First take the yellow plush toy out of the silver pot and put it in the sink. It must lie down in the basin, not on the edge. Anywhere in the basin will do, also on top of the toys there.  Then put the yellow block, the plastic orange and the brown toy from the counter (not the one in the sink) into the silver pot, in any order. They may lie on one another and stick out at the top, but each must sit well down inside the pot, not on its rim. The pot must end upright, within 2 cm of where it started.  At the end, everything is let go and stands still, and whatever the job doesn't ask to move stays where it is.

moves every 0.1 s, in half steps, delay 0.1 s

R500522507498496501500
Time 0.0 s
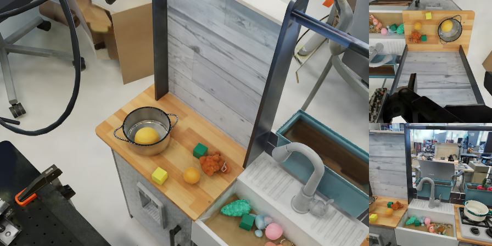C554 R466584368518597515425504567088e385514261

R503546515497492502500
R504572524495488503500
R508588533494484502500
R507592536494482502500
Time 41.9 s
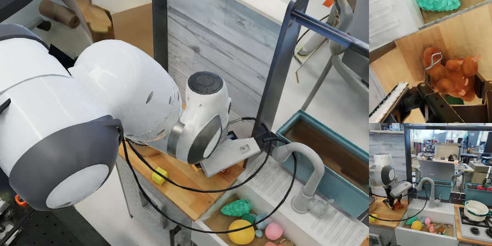C554 R517727382511599506412513454055e458583314

R500500500501502502460
R500500500501502502460
hold
hold
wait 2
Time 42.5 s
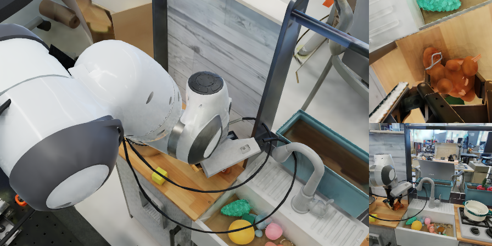C554 R518727382511599506412513454055e458583314

R492486496
R487472492
R480448485
R474424479
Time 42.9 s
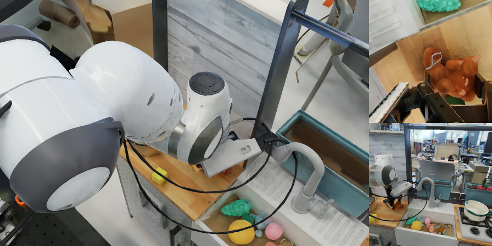C554 R518726382511599506412513455055e458581313

R470398477
R469382475
R469388472
R470404470
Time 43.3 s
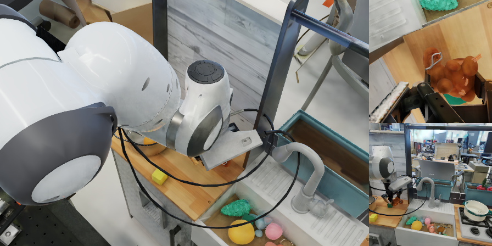C554 R517714382512599508412514455055e457573311

R470434470
R471460471495500503490
R473478475493500504490
R476486478493500504490
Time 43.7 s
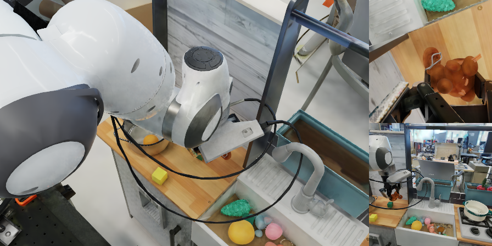C554 R516707381512599508412514455055e456566309

R479486480495500503490
R483484482
R486484486
R491486489
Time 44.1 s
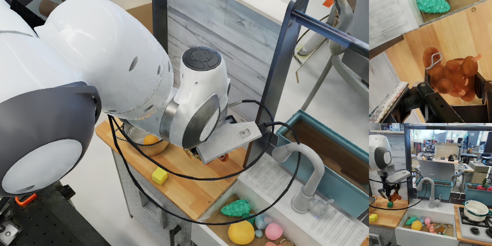C554 R514707379511599506412513455055e455564309

R493490493
R498496497
hold
R501504502
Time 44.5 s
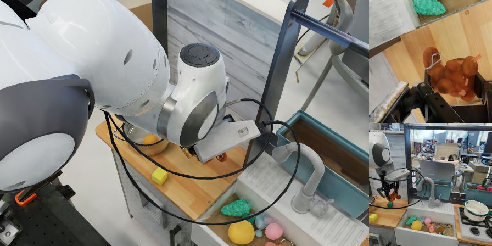C554 R513705378511599506412512455055e455562308

R502506503
R502504503
R502504503
R502504503
R502504503
R502504503
R502504503
R502504503
R502504503
R502504503
R503504505
R503502505
R503502505
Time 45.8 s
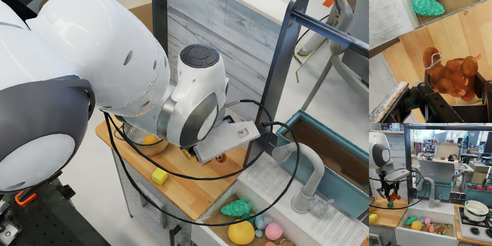C554 R513706378510599505412512455055e455562308

R503500505
hold
hold
hold
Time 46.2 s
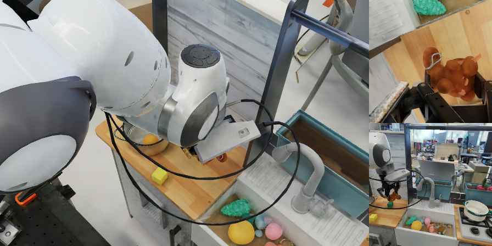C554 R514706378511599506411512455055e455563309

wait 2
R480500513500502500490
R460498527500504500490
R437496542499506498490
R421494551499508498490
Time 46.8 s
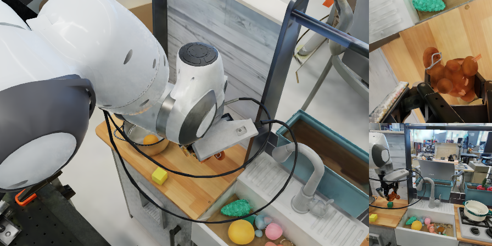C554 R510706382510599506411512456055e453563310

R414492551499510498490
R417488546498512497490
R423486540498512497490
R425482536497512495490
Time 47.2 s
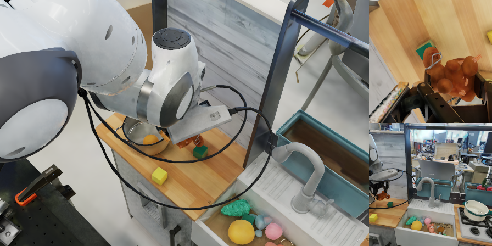C554 R497706393509599506409511460055e449562316

R449480517497510495490
R449478517497510495490
R443478519498510497490
R433478526498512497490
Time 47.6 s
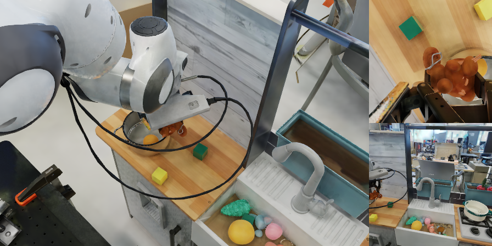C554 R487706399510599506407511464055e444562321

R448480516495508496490
R447490518495508496490
R446498520495510496490
R450504519495510496490
